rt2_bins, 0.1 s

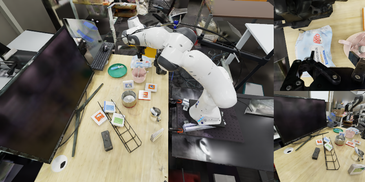R 475 -429 143, -25 3 -97, 12 99 0, 87. Camera 384 525 925, 9 -59 -80, -99 -15 0

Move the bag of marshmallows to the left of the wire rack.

0 127 127 127 128 128 128 0
